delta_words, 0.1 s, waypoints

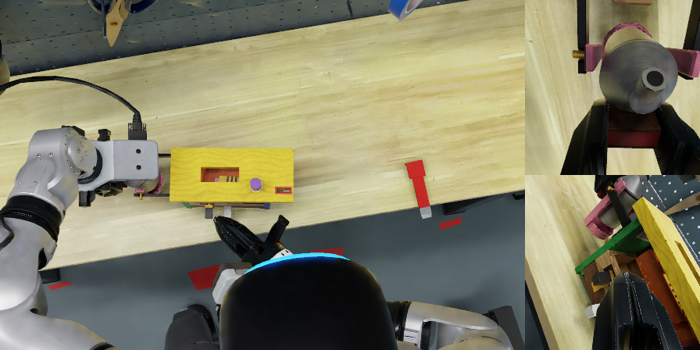R -54 941 94, -72 25 65, 34 -68 65, 0. L -197 955 158, 19 98 1, 5 0 -100, 26. Camera 1029, 0 99 17, 100 0 0

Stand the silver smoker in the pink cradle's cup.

R left 1 tipaway 0 L right 1 tipaway 0 close 26
